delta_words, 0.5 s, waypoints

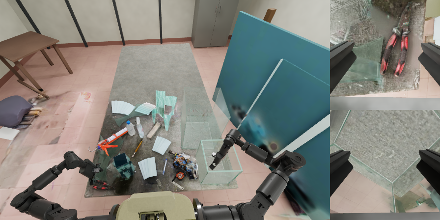R 359 1133 408, 0 100 -4, 76 3 65, 77. L -518 1163 335, 22 97 -8, 2 -9 -100, 78. Camera 1268, -2 76 65, 100 2 0

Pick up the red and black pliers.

R right 0 tipaway 0 L left 11 down 46 near 34 tipaway 1 cw 13 tipright 4
